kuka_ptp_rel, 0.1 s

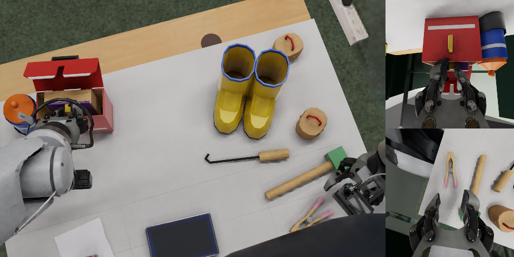R joints -20 -15 -15 -97 -94 -49 -24, 238 -283 56, -21 53 -82, 93 37 0, 52. L joints -6 -51 37 -92 154 -30 4, 534 195 130, 60 -15 -79, 23 97 -1, 12. Camera 193 38 1048, 26 -7 -96, -28 -96 0

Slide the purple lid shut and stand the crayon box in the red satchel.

R: GRIP(52.1)
L: PTP_REL {A1 0.00, A2 -0.03, A3 -0.16, A4 0.14, A5 0.02, A6 0.10, A7 -0.15}
L: GRIP(0.0)
